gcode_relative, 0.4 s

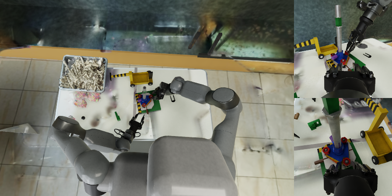R 517 14 93, 4 50 -87, 100 -8 0, 36. L 360 83 145, 84 -33 -43, -37 -93 0, 37. Camera 70 47 1388, 32 0 -95, 5 -100 1

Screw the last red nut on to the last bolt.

T1 G91 G1 X0.0 Y0.2 Z-0.2 A0.2 B-0.2 C-0.2 S0.0
T2 G91 G1 X0.0 Y0.0 Z0.0 A0.0 B0.0 C0.0 S37.4
